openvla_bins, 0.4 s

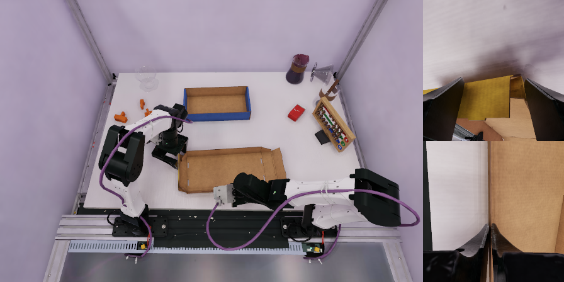R 87 189 955, -58 10 81, -6 -99 8, 3. L -134 74 1030, -11 58 81, 35 -74 58, 78. Camera 966, -2 -49 -87

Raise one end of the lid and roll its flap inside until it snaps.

128 128 128 129 128 129 0 130 126 125 120 129 127 230
